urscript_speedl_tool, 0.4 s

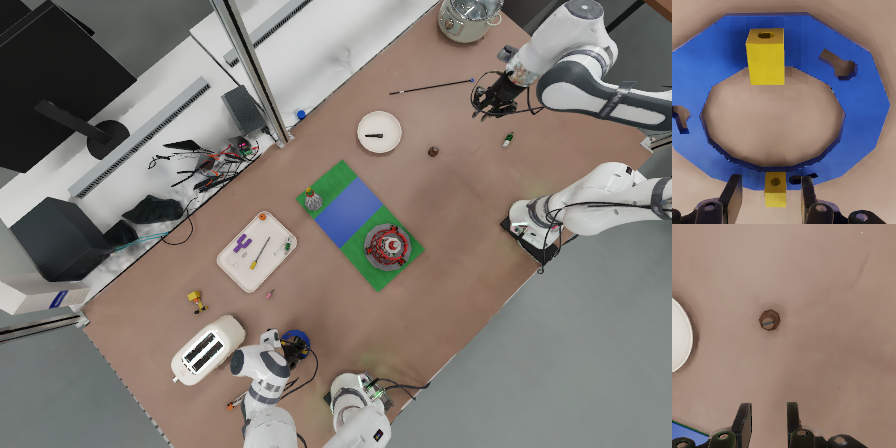R 469 833 473, -10 99 -11, 92 5 -40, 25. L -135 1158 -364, 46 87 -19, 39 0 92, 39. Camera 1181, 0 99 14, 100 0 0

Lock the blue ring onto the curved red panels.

speedl(in_tool([0.000, 0.000, 0.000, 0.00, 0.00, 0.00]), a=5) # right
rq_move(181) # right
speedl(in_tool([0.000, 0.000, -0.001, 0.00, 0.00, 0.00]), a=5) # left
rq_move(135) # left
